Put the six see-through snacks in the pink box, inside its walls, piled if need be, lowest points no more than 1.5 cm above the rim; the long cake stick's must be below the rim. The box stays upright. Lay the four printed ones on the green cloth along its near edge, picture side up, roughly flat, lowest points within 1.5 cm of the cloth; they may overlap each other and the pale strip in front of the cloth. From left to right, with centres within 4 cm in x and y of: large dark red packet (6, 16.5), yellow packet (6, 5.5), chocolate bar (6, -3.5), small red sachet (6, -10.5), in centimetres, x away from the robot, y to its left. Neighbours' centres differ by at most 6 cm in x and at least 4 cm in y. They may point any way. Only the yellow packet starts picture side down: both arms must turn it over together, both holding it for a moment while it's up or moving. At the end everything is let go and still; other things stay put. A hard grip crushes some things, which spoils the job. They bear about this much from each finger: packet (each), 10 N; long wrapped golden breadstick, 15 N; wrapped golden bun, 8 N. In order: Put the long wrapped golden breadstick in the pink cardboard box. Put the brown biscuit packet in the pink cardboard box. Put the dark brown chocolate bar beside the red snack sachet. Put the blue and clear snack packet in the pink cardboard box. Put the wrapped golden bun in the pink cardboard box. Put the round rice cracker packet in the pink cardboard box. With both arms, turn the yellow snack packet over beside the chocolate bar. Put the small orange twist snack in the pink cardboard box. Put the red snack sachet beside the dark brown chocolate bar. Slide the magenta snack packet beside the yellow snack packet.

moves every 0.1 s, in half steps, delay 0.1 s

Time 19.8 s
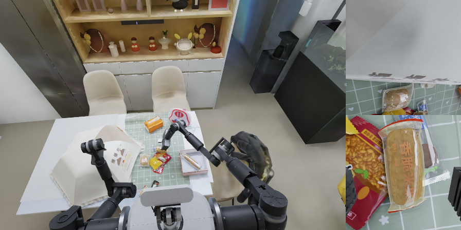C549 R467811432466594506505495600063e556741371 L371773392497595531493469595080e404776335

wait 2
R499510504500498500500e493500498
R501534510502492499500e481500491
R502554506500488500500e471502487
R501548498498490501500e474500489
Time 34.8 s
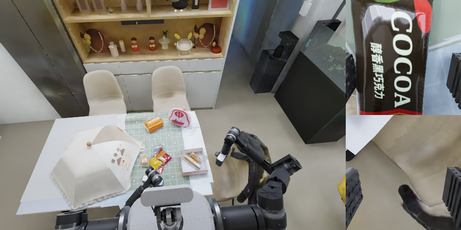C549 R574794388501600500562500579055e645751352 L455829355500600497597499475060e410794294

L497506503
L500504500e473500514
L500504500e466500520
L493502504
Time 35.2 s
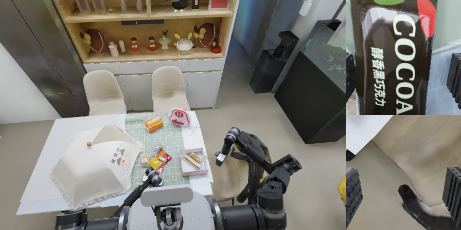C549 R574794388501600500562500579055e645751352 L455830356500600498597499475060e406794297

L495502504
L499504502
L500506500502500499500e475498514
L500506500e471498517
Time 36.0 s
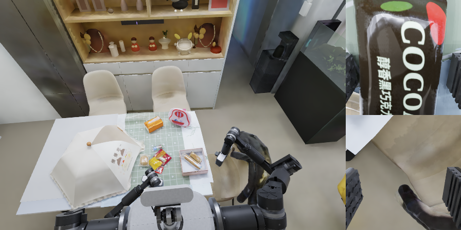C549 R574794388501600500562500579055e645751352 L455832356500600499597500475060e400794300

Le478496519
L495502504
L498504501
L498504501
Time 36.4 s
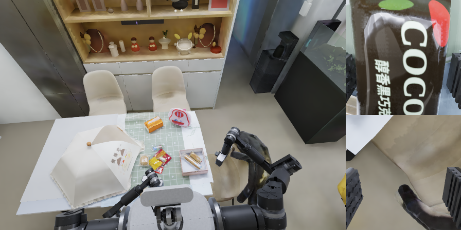C549 R574794388501600500562500579055e645751352 L455833356500600499597500475060e397793302

L500500500
L500500500
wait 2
L500500500500500500495
L500500500500500500495
L500500500500500500495
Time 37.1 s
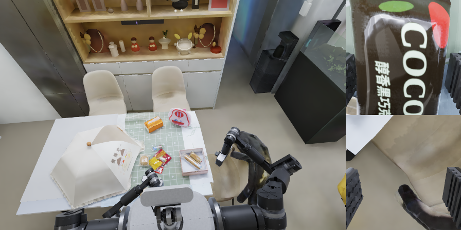C549 R574794388501600500562500579055e645751352 L455833356500600499597500475057e397793302

L500500500500500500495
L500500500500500500495
L500500500500500500495
L500500500500500500495
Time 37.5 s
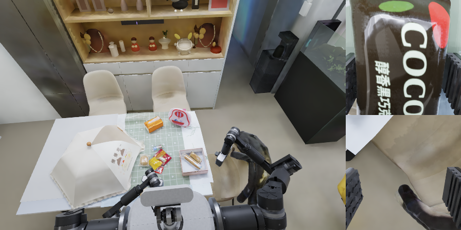C549 R574794388501600500562500579055e645751352 L455833356500600499597500475051e397793302

L500500500500500500495
L500500500500500500495
L500500500500500500495
L500500500500500500495
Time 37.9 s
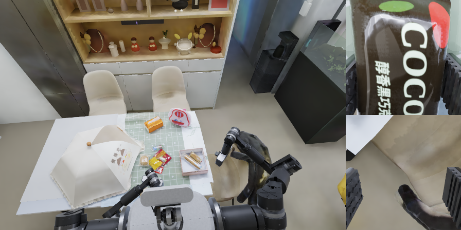C549 R574794388501600500562500579055e645751352 L455833356500600499597500475046e397793302

L500500500500500500495
L500500500500500500495
L500500500500500500495
L500500500500500500495
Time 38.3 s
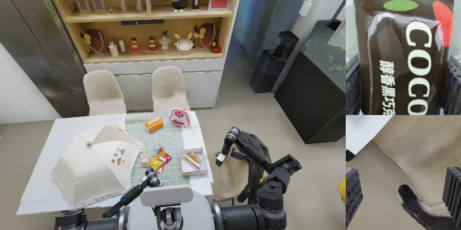C549 R574794388501600500562500579055e645751352 L455833356500600499597500475042e397793302

L500500500500500500495
L500460500500500500508
L500420500
L512416507
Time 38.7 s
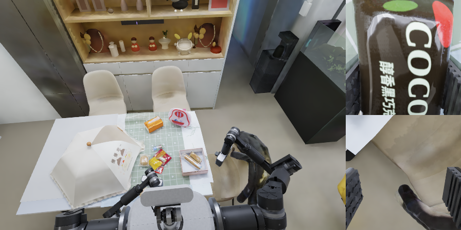C549 R574794388501600500562500579055e645751352 L454828355499600498597501475042e398793304

L520428511
L532436518e524472553
L542442521e526466561
L524464518
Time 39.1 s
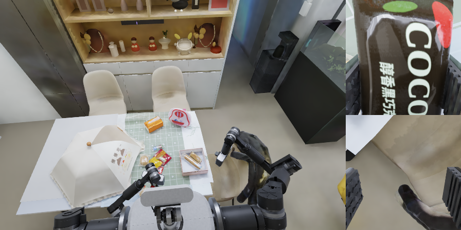C549 R574794388501600500562500579055e645751352 L458814358500600499597500476042e403789311

L509488508
hold
hold
L510504507500496500500e504496507
L537518529500486500500e512484526
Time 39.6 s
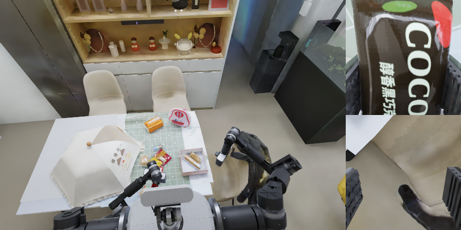C549 R574794388501600500562500579055e645751352 L461811359500600499597500476042e406786316

L561536553498476501500e518468547
L569544572498468501500e524456560
L562544578501464502500e524452560
L545538568503466503500e521456550
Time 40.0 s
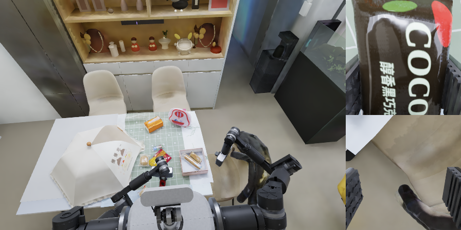C549 R574794388501600500562500579055e645751352 L473819370501600498600499496042e409781324

L524522547503478503500e514470533
L508508521501492502500e506486515
L502500506
hold
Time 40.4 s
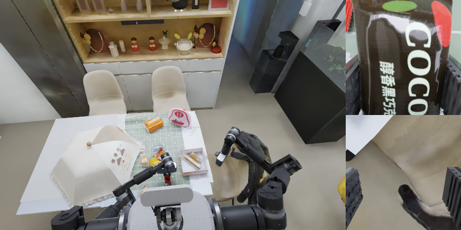C549 R574794388501600500562500579055e645751352 L478824378499600499600501509042e411775330

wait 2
L500512500
L500524500
L500530500
L500530500e477494513
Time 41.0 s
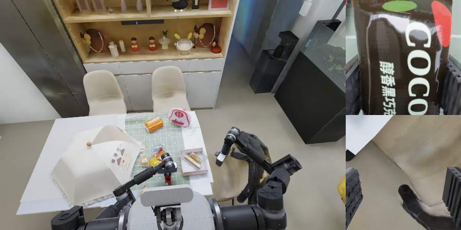C549 R574794388501600500562500579055e645751352 L479826379500600500600500509042e411775330

L498530499e474492518
L491528505
L497516503
L500506500500500500514
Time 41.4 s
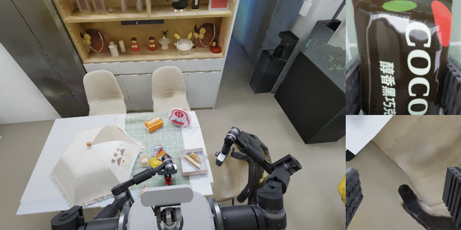C549 R574794388501600500562500579055e645751352 L479832378500600499600500509042e408775332

L500500500500502500512e490496507
Le490496507
L497500503
hold
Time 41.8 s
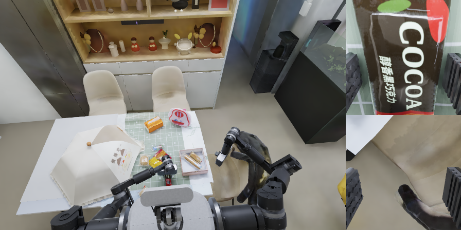C549 R574794388501600500562500579055e645751352 L478832378499600499600501508054e408774333

hold
L500466500
L498430501
L499422511
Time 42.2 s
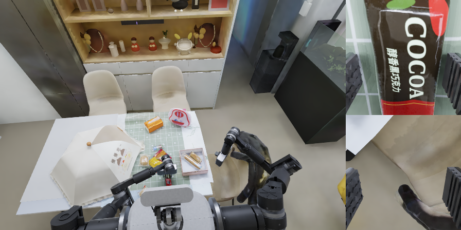C549 R574794388501600500562500579055e645751352 L478828378499600498600501509054e407773334

L497428518e486462544
L491436532e479452550
L479438550
L487464533
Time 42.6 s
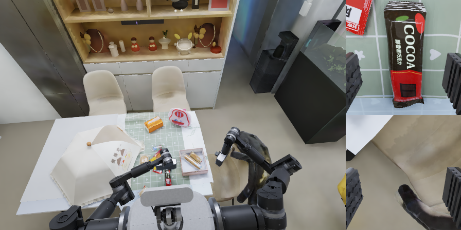C549 R574794388501600500562500579055e645751352 L477814382500600499600500508054e406766341

L497488511
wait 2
L500502500e496500499
L497502505499504498500e494500502
L495504512499510498500e490498503
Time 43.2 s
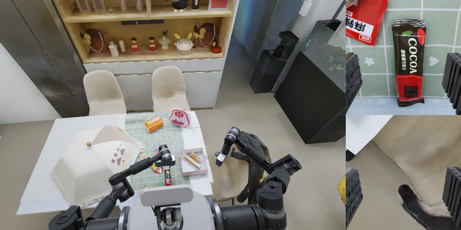C549 R574794388501600500562500579055e645751352 L476810385500600499600500508054e405764344

L494508516499514496500e489494505
L493508521501518496500e486494508
L489508528501522496500e484490511
L487510533501526496500e482488511
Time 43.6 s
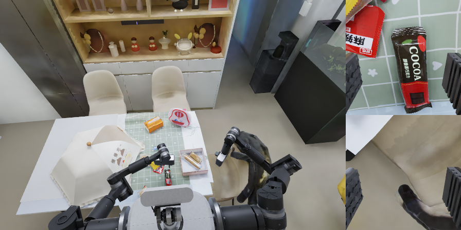C549 R574794388501600500562500579055e645751352 L475812388503600499600497495054e403763345

L485510536500528494500e479486512
L483510540502528493500e477486515
L480510545504530493500e477484515
L477510548504532493500e475484515
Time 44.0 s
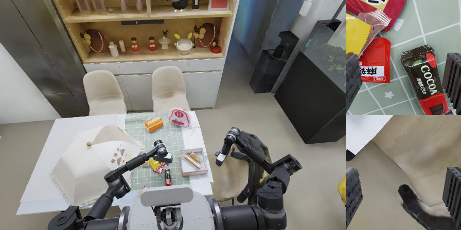C549 R574794388501600500562500579055e645751352 L473814396508600498596492473054e399760347

L476506553504532493500e475482515
L474504555506534492500e473480516
L473502558510534491500e471480515
L469500559510532491500e470482513
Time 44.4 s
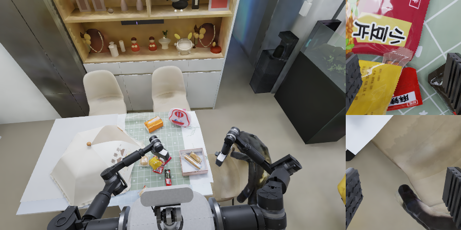C549 R574794388501600500562500579055e645751352 L469816406515599500584487448054e394757350

L467498559510530493500e472480512
L468496561512528492500e472480512
L465494560514528492500e472482510
L465494558515526494500e472482510
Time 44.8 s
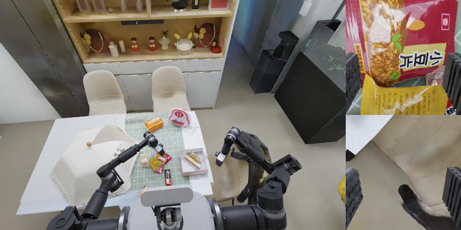C549 R574794388501600500562500579055e645751352 L463816418522597504568487428054e389753353

L466492556515524494500e476482509
L467490551513522496500e478482509
L468490547513520496500e481484507
L473490543513518496500e483486507
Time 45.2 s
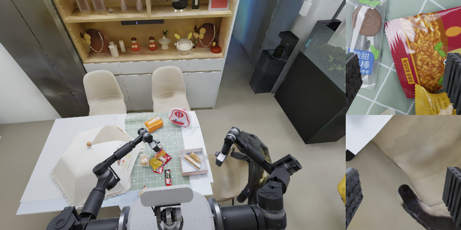C549 R574794388501600500562500579055e645751352 L457814429528596509552493415054e384750355

L475490536510514497500e485488506
L479490529508510498500e489488505
L486492523508506498500e490492503
L489496514504504501500e494496502
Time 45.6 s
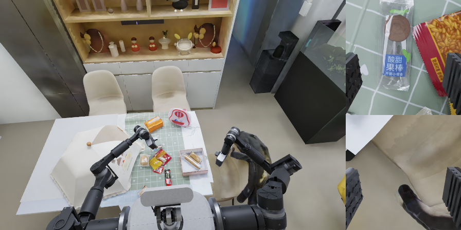C549 R574794388501600500562500579055e645751352 L453812436531594513543498410054e381747356

L495500506e501498502
hold
hold
hold
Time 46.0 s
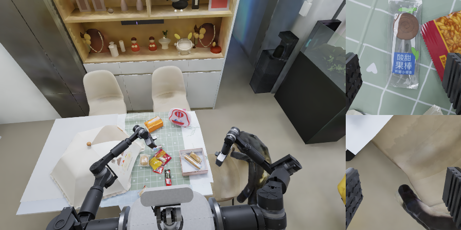C549 R574794388501600500562500579055e645751352 L451812437531594514543500410054e381748356

hold
L496536499499502498500e502514493
L483606492500504500500e513540480
L479624485498504501500e516546475
L489572484e513526486
L498518494
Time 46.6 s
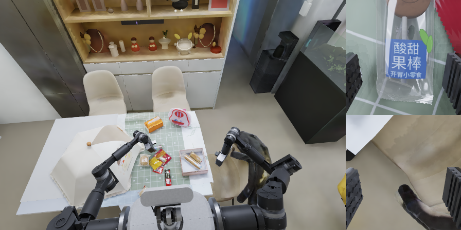C549 R574794388501600500562500579055e645751352 L448829436531594513540499408054e382753353

hold
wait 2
L500502500
L501504502
L502504501
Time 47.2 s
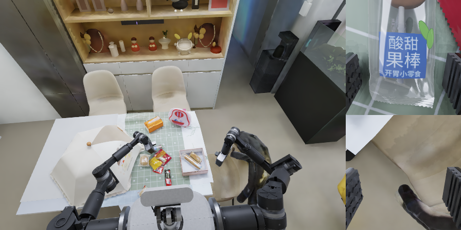C549 R574794388501600500562500579055e645751352 L448830436531594513540499408054e383753352

L502504499
L502504499
L501506502
L502506501
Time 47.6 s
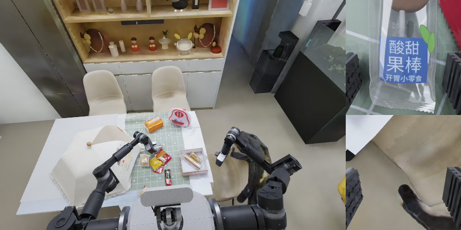C549 R574794388501600500562500579055e645751352 L449831436531594513540499408054e384753352

L502504499
L502504499
L502504501
L501504502
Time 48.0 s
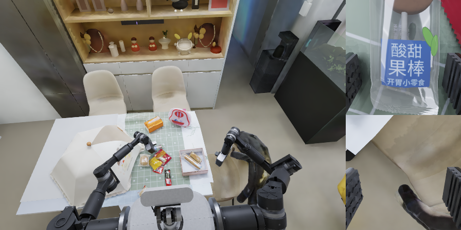C549 R574794388501600500562500579055e645751352 L449831437531594513540499408054e384753352

L502504499
L500500500
L500500500
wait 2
L500500500500500500495
L500500500500500500495
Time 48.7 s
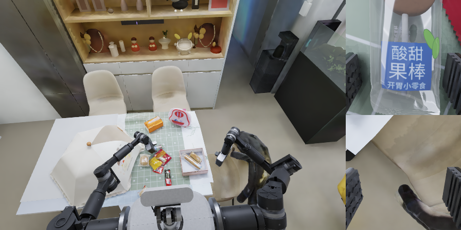C549 R574794388501600500562500579055e645751352 L449832437532594513540499408053e385753353

L500500500500500500494
L500500500500500500494
L500500500500500500494
L500500500500500500494
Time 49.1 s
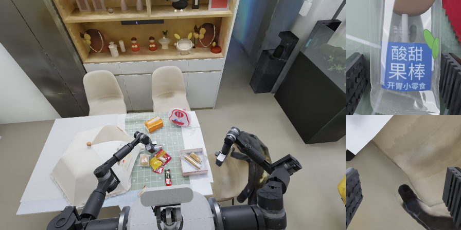C549 R574794388501600500562500579055e645751352 L449832437532594513540499408046e385753353

L500500500500500500494
L500500500500500500494
L500500500500500500494
L500500500500500500494
